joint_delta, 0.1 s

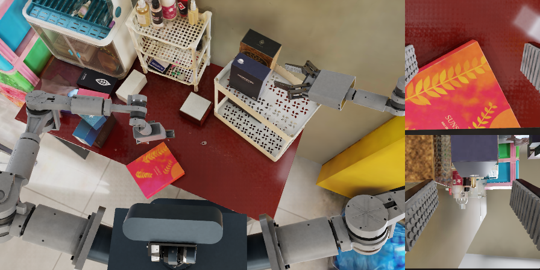R joints -15 7 0 -117 18 -15 -109, 469 -273 462, 47 80 -37, -86 51 1, 61. L joints 21 78 -12 -90 120 -75 78, 365 144 100, 16 -6 -98, 18 -98 9, 80. Camera -40 -48 1334, 33 1 -94, 4 -100 0

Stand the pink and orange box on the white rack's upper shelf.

R500500500500500500500502 L560479448479504487428501
